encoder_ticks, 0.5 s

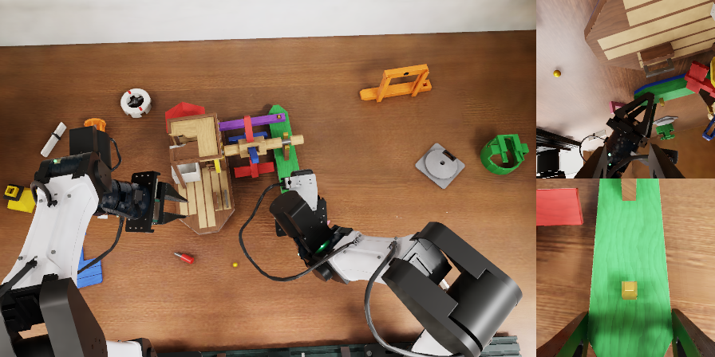R joints 43 104 36 18 24 27, 326 -39 30, 70 9 -71, 12 -99 0, 47. L joints 8 90 61 -60 40 -72, 278 178 140, 9 -64 -76, 97 -10 20, 26. Camera 19 32 914, 37 -2 -93, -4 -100 0
2539,3226,2461,2248,2326,2358,47,2139,3077,2741,1365,2501,1230,26

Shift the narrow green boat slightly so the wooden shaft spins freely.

2541,3220,2457,2244,2326,2360,68,2139,3077,2741,1365,2501,1230,27
